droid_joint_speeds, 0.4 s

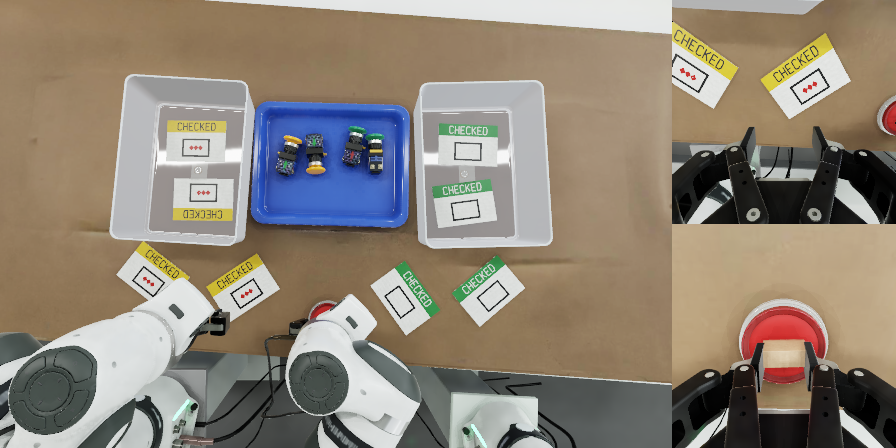R joints 23 3 35 -137 -3 139 61, 249 19 35, 0 0 -100, 2 -100 0, 35. L joints -36 -43 0 -161 1 118 -37, 267 243 142, 0 0 -100, 6 -100 0, 62. Camera 403 12 805, 6 1 -100, 7 -100 0

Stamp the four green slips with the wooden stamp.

[0.00, -0.05, 0.00, 0.01, 0.05, -0.05, -0.04, 0.99, 0.00, 0.00, 0.00, 0.00, 0.00, 0.00, 0.00, 0.30]
